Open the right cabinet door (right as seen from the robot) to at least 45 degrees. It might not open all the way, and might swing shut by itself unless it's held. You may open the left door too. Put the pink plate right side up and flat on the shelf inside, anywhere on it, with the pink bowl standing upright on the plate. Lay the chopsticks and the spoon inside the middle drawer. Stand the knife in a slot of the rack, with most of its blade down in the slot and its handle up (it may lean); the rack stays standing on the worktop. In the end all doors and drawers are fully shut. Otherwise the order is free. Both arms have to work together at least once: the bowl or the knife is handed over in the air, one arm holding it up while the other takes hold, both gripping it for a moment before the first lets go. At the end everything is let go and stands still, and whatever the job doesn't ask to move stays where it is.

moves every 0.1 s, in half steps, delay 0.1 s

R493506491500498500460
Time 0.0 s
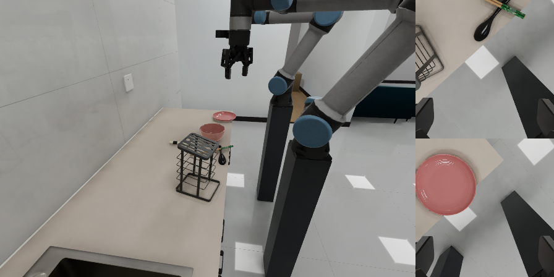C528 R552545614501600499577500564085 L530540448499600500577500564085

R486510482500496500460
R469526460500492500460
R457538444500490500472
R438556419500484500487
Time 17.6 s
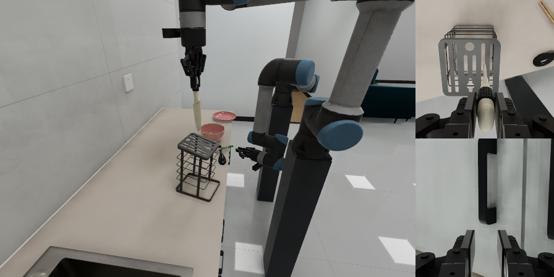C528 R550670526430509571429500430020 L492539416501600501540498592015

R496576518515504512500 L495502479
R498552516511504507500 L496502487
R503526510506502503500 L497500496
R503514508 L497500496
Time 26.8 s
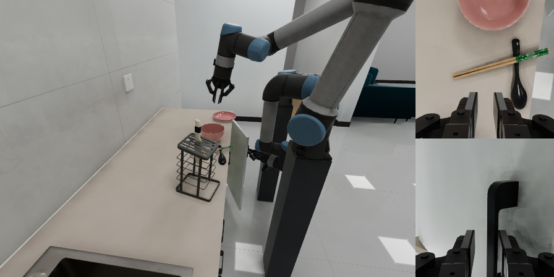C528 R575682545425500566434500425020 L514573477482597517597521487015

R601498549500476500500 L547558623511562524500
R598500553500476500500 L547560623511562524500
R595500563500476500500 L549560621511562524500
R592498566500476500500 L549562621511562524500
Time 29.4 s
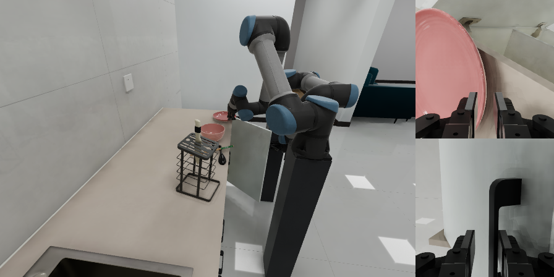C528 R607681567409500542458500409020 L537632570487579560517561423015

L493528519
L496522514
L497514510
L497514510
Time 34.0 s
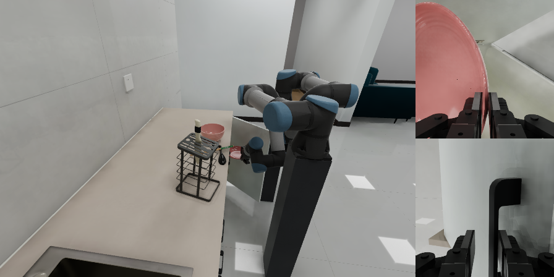C528 R607681567409500542458500409020 L557699540484578561527563427006

L415584566502456500494
L415582566500456500494
L424574559500460498494
L431564552500464500494
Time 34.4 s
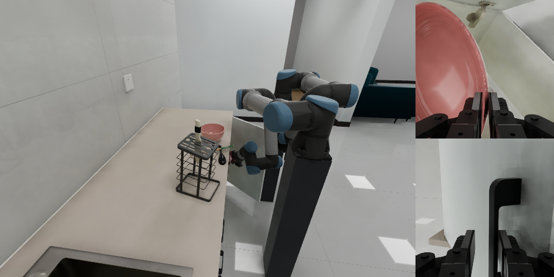C528 R607681567409500542458500409020 L542713553468578554545563437006

L451546534500476500494
L465532522500482500494
L485514506500492500494
L492506501
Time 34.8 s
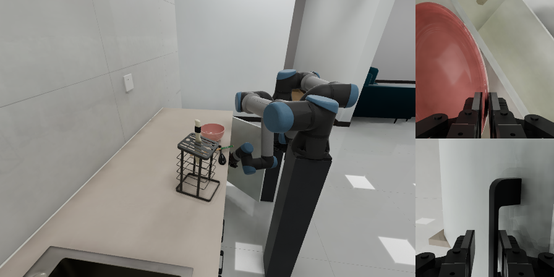C528 R607681567409500542458500409020 L535720558462578550553563443006

hold
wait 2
L492504503500496500494
L483508508500494500494
L463518519502484500494
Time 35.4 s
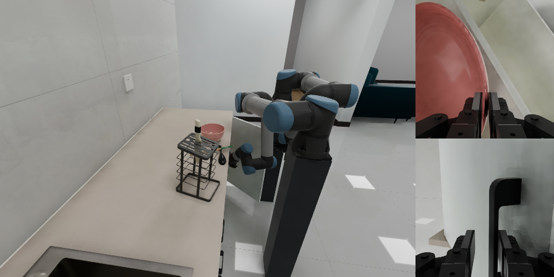C528 R607681567409500542458500409020 L534721558461578549554563444006

L450528528502478498494
L446530531502474498494
L452528528500478500494
L470522516500486500494
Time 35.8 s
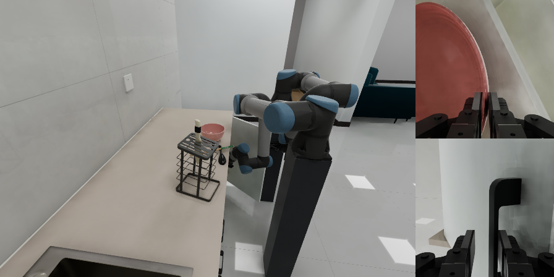C528 R607681567409500542458500409020 L526725563455577544561563452006

L483520508500492500494
L494518501
L496518499
L498514500
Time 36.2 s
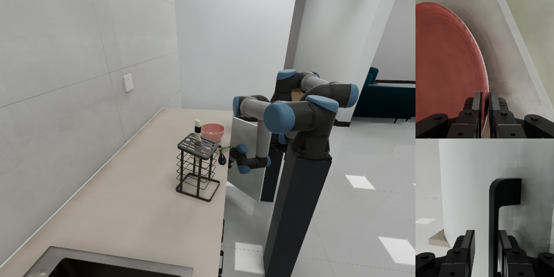C528 R607681567409500542458500409020 L524729565453577543563563454006

L498512498
L500506500
hold
L500500500500500500514
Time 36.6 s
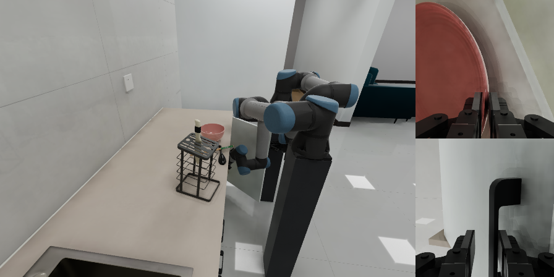C528 R607681567409500542458500409020 L523730564453577543563563454006

L500498500500500500514
L502498498500500500514
hold
L502496502
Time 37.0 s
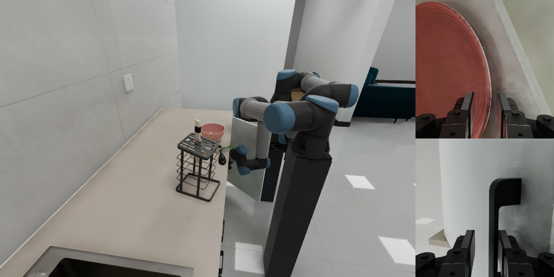C528 R607681567409500542458500409020 L524730564453577543563563454020

L500496502
L500496502
L501496504
L501496504
L501496504
L501496504
L501496504
L499496504
L499498504
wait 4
L507490495
L511480489
L529456476502502498512
L542438469504506497512
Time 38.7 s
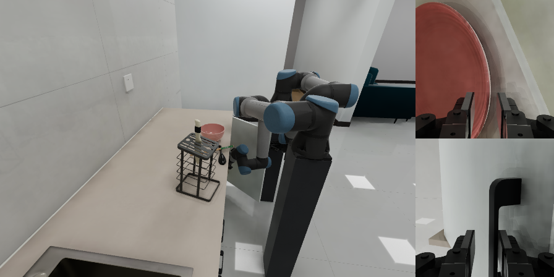C528 R607681567409500542458500409020 L525727562453577543563563454021

L570418455509514491511
L587410451514520486500
L600402444517524480500
L598400446517524480500
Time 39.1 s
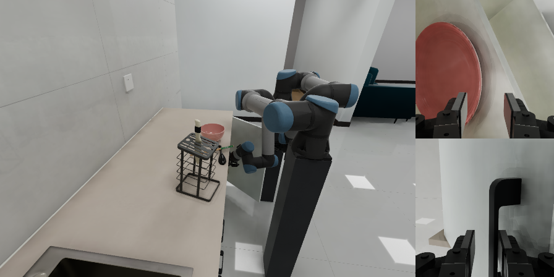C528 R607681567409500542458500409020 L539712553464577553563562452032

L590392445517522480500
L584386446515518480500
L567374450513510477500
L556368455511504475500
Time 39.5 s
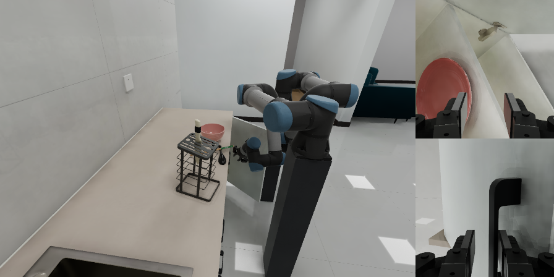C528 R607681567409500542458500409020 L555692543481575563565558451032

L533360462509496475500
L521358464507492477500
L506352469503488476500
L502352470503486476500
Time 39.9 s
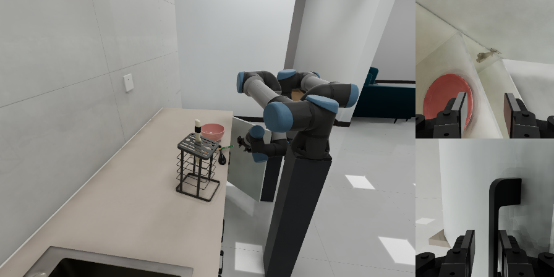C528 R607681567409500542458500409020 L560666536490575566575549456032

L498350471503484474500
L498352471503482476500
L496352469501484476500
L496352469501484476500
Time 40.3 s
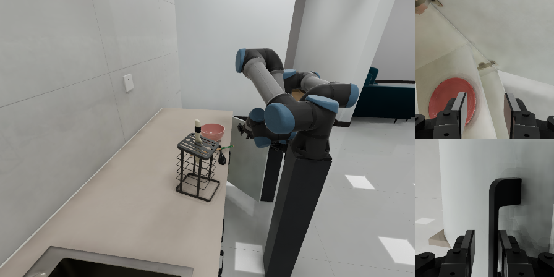C528 R607681567409500542458500409020 L559640531495575566586537464032

L483362461503482474500
L471372456503478474500
L441408444505472478500
L420434435505470480500
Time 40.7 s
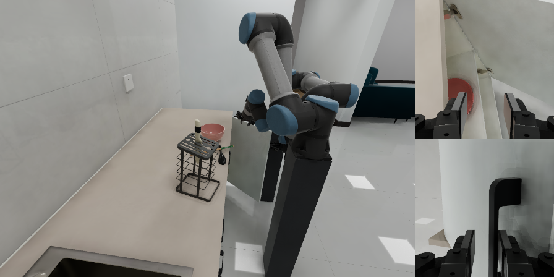C528 R607681567409500542458500409020 L555617524498574567594524476032

L393480424504468482500
L381500422504468484500
L390518431504472488500
L405518439503476490500
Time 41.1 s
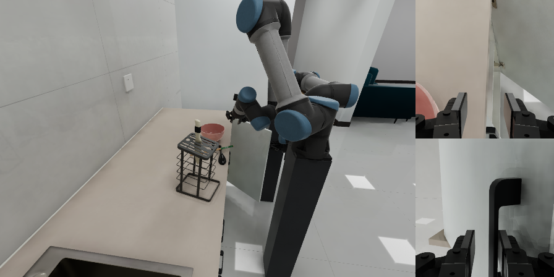C528 R607681567409500542458500409020 L535615511492573568599515496032

L437514458501484494500
L455510470501488496500
L481506488
L491504495
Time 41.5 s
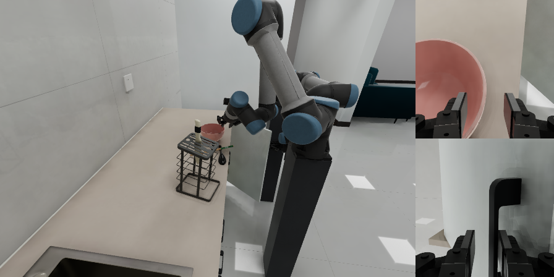C528 R607681567409500542458500409020 L526617505488573568599512504032

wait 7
L499504508
L498508518
L498520532
L499528538
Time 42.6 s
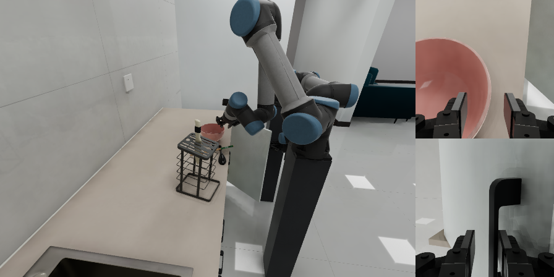C528 R607681567409500542458500409020 L525618507488573568599512504032

L500536534
L499538526
L498532516
L500526512
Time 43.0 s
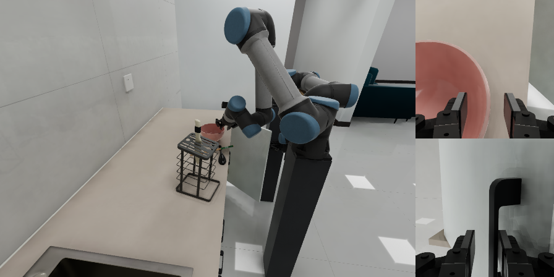C528 R607681567409500542458500409020 L525625512488573568599512504032

L501514506500502500482
L501506504500502500482
L500500502500502500469
L500498502500500500484
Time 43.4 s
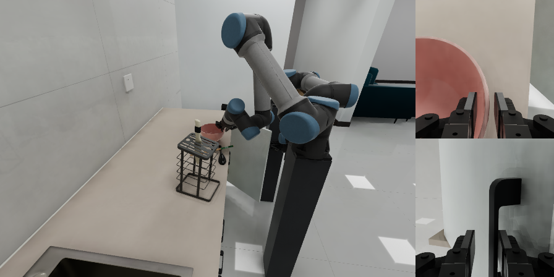C528 R607681567409500542458500409020 L525627513489573568599512503013

L500498502500500500487
L502498500500500500492
L502500500500500500492
L502500500500500500492
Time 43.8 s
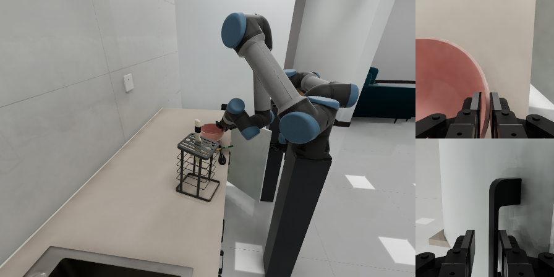C528 R607681567409500542458500409020 L525626513489573568599512504008

hold
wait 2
L502488500
L502476500
L506454503
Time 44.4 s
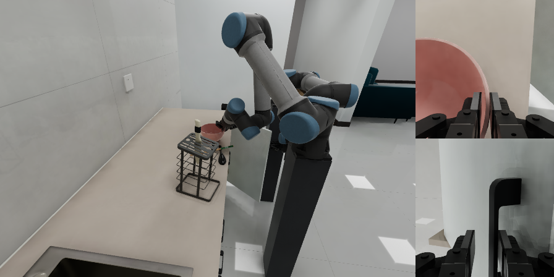C528 R607681567409500542458500409020 L525625513489573568599512504008

L512442504500502500493
L538452515500508500493
L562470522502516500493
L598490537502524500493
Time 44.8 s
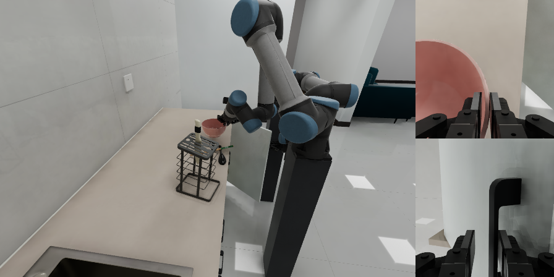C528 R607681567409500542458500409020 L531618515492573568599512499007

L616494541502526500493
L631498549500530500493
L631498547500530500493
L631506549500530502493
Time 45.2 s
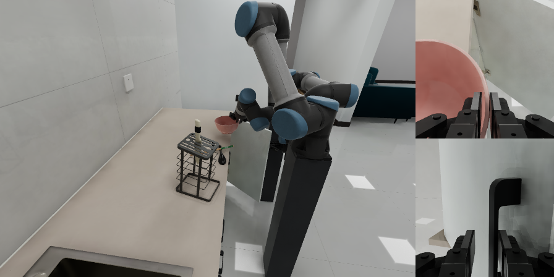C528 R607681567409500542458500409020 L552617523504573568598511482007

L631514549502528502493
L618538553502526500493
L610556556502524500493
L583586557500518500493
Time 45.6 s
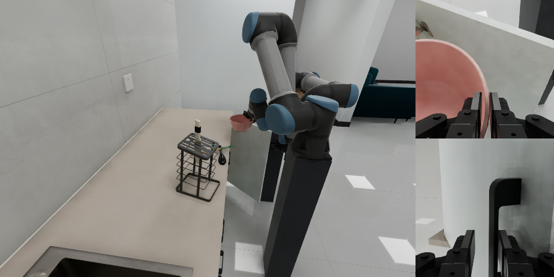C528 R607681567409500542458500409020 L574623532515572567593512466007

L564602555500512500493
L530620550
L514626546
L499632542500498500493
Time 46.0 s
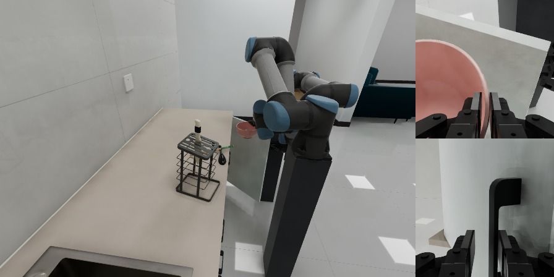C528 R607681567409500542458500409020 L582643542519573566591512461007

L497632542
L495632542500496500493
L495630542
L495630542500496500493
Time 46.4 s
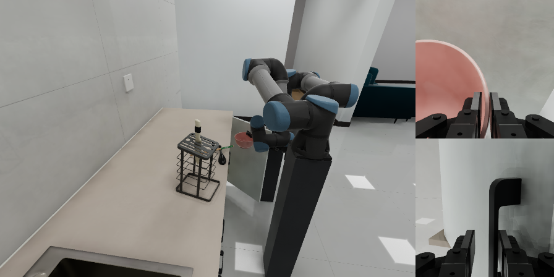C528 R607681567409500542458500409020 L581667549517573566592512463007

L493630539500496500493
L484628544500490500493
L476626545500488500493
L455614553500480502493
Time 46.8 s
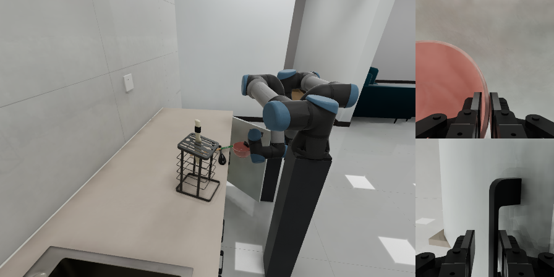C528 R607681567409500542458500409020 L579690557514573567594512468007

L441604555500476502493
L418580556502466500493
L409564553502464500493
L395540551500458500493
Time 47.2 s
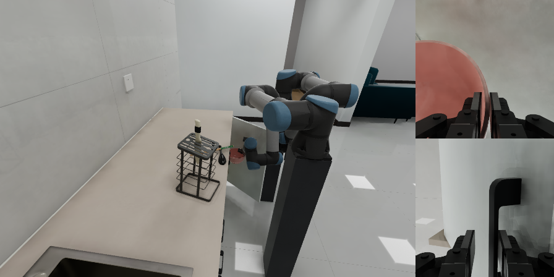C528 R607681567409500542458500409020 L566706567501572569598512485007

L391528550500456500493
L385514550500454500493
L385508550502454500493
L383504547500454500493
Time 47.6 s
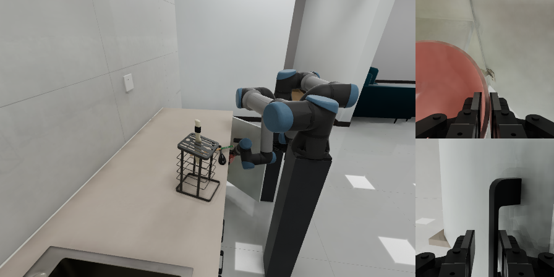C528 R607681567409500542458500409020 L547710576483573566598513512007

L383500549502454500493
L391498547500458500493
L404496542502462500493
L436502528502474500493
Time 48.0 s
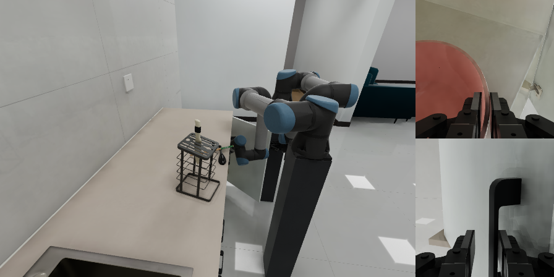C528 R607681567409500542458500409020 L528712583466573559592512537007

L457508521502484500493
L481518508500494500493
L487520504
L494520499
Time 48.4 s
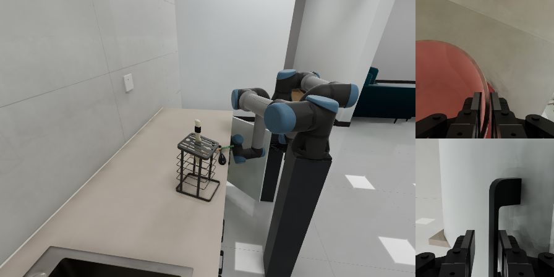C528 R607681567409500542458500409020 L524714586462573557589512543007

L494520499
L494516497
L496514498
L496508498
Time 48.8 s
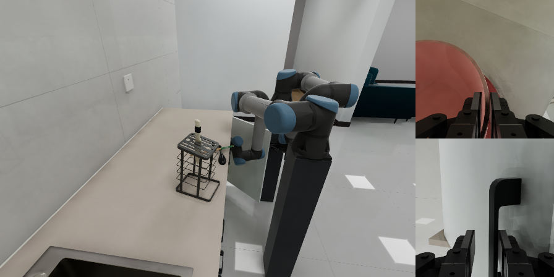C528 R607681567409500542458500409020 L523717586462573557589512544007

L496504498
L496500499502500500525
L498500498502500500525
L498500498500500500525
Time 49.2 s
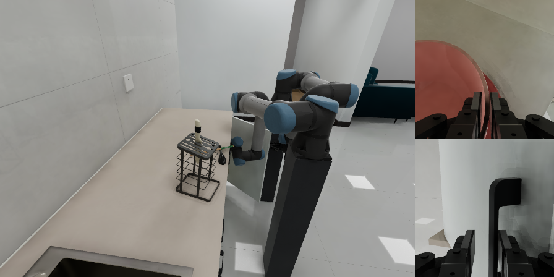C528 R607681567409500542458500409020 L523717586462573557589512544018

L498500498500498500514
hold
L498496500
hold
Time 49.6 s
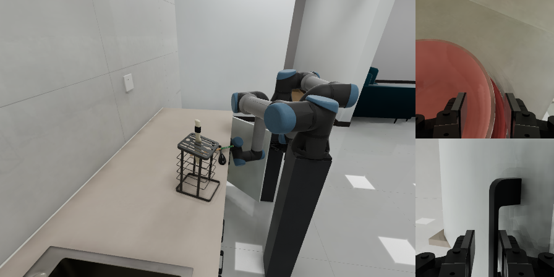C528 R607681567409500542458500409020 L523718586462573557589512544032

hold
L498496504
L498496504
L498496502
L498498502
hold
L498498502
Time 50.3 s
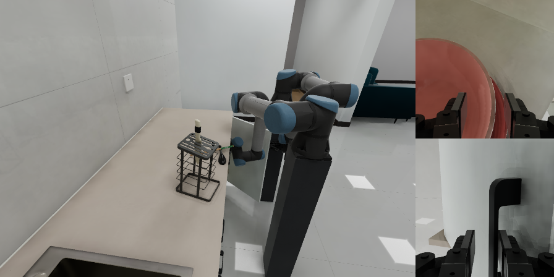C528 R607681567409500542458500409020 L523718586462573557589512544032

L500498500
hold
L500490498506498501500
L500480498512496500500
L505460493526490499500
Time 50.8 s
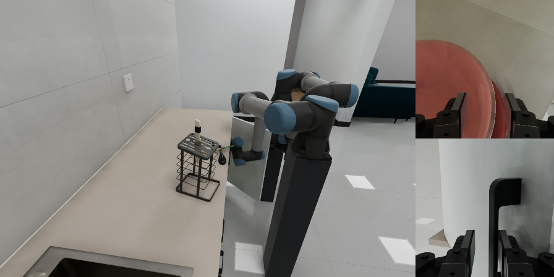C528 R607681567409500542458500409020 L523716585461571559588511546032

L510448487535488496500
L523456477533488498500
L532472470520492499500
L556492453508498499500
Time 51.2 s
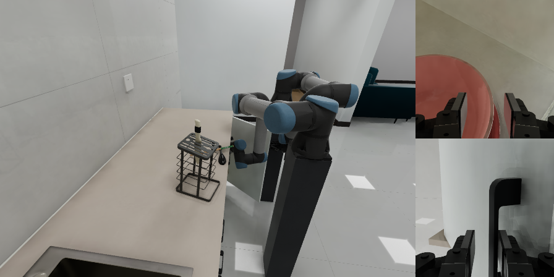C528 R607681566409500542458500409020 L526708582457560568585501553032

L572498439
L591504417498510498488
L599506404498518498488
L601508392497530496489
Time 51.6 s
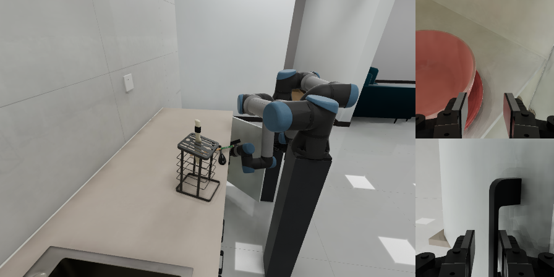C528 R607681566409500542458500409020 L540708569461560570587499549020

L599510388497534494500
L589502384491532491500
L586494382487528490500
L566470379475514487500
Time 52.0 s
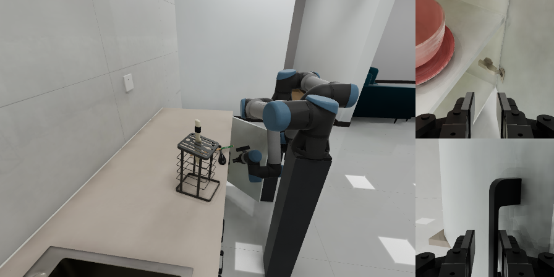C528 R607681566409500542458500409020 L557708549478564573595496531020

L552452378468504484500
L523424382456486480500
L508410392450478479500
L489396400444468479500
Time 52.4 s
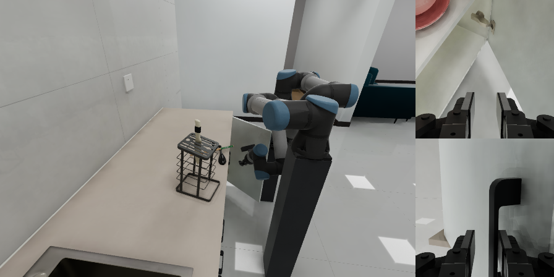C528 R607681566409500542458500409020 L563697527484583554593494537020

L484392403442464480500
L480390403442460480500
L480390401442460480500
L479396394448456479500
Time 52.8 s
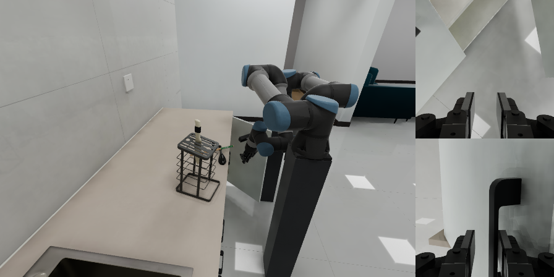C528 R607681566409500542458500409020 L560679509487598516581501558020

L478402392452452480500
L479416382462444481500
L479422378466440484500
R491500493500502500500 L483440369475432487500
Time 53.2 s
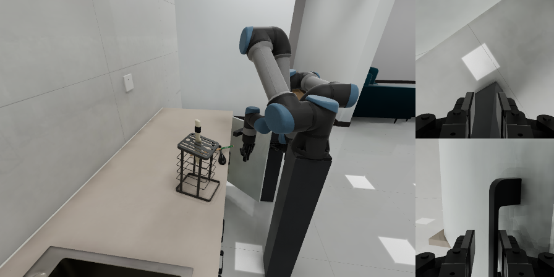C528 R607681566409500542458500409020 L557663487499599486559512580020

R484500484500504500500 L481450366481430490500
R460500463500512500500 L482470361491424495500
R444500446500516500500 L482482359496422498500
R420500433500522500500 L484500359506418503500
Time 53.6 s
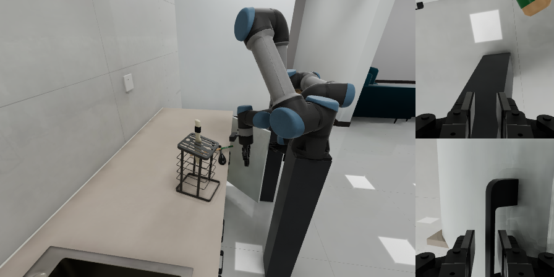C528 R602681561412500547453500412020 L553656463512597480519518597020

R412500430500522500500 L486508361509418505500
R402498433500526500500 L487520363515418510500
R399498437500524500500 L487524363515418512500
R394498446500526500500 L485534363518420516500
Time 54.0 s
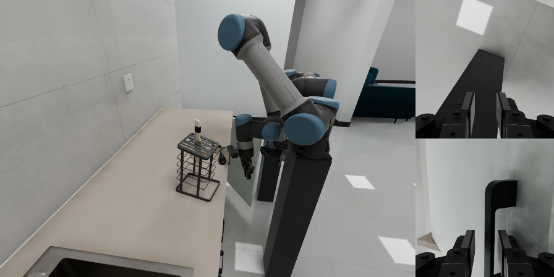C528 R585682550420500560440501420020 L550659438513599495468509594020

R392500450498524500500 L483538365518420516500
R388498459498524500500 L481552368522424519500
R386498463500522500500 L476562374522428521500
R384498473500520500500 L473578384523438525500
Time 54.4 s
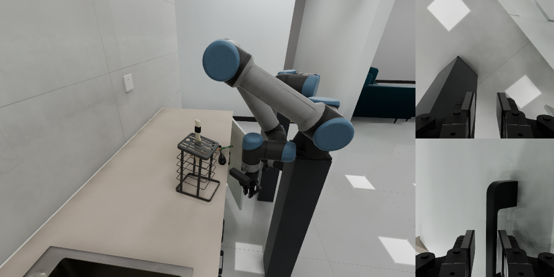C528 R566682542430500571429501430020 L547667415500599511428493569020

R384498477500518502500 L468586391523444527500
R401498487500512502500 L466600403524454529500
R416498491500506500500 L463608411524460531500
R448502499 L463618425522470533500
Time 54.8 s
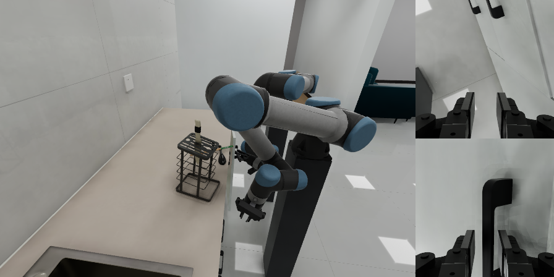C528 R547681539436500577423500436020 L540685396477595522414470541020

R464502499 L462622433520474535500
R474500499500502500500 L462624439520476535500
R476500499 L463622439520476535500
R482502496 L468604448518480531500
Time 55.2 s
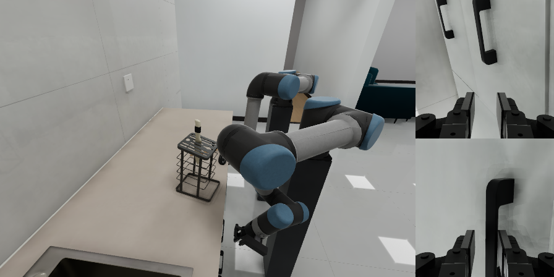C528 R541681539437500577423500437020 L533707385454584528418448522020

R491502491 L474590454515484526500
R507502479 L482560469510490517500
R520502470 L489542478507492511500
R542504459500494500500 L497518492503496504500
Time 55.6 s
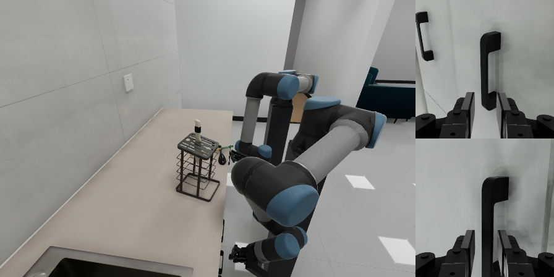C528 R542681535437500577423500437020 L529720378441575529424436511020

R554504457500490500500 L501508496
R551504464500490500500
R539502477
R521502491500498500540
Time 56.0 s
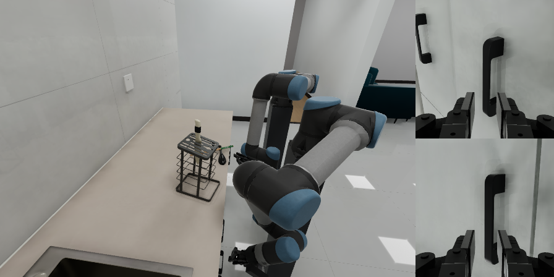C528 R549681529433500574426500433020 L529720378441575529424436510020

R513502496500500500540
R504502501500500500540
R502502500500500500540
R502502500502500500540
